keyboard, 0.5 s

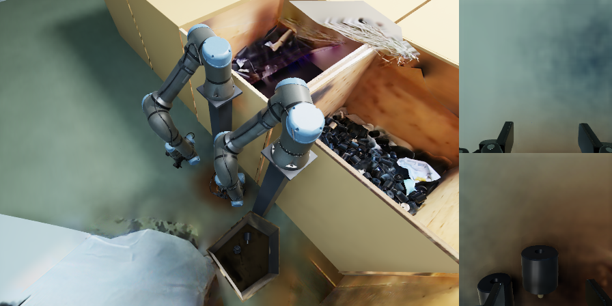R 7 1589 545, 21 98 2, -91 19 37, 76. L -370 1518 763, 8 99 8, 57 -11 81, 64. Camera 1674, 0 87 49, 100 0 0

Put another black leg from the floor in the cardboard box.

R> d3 f10 x1 L> x1
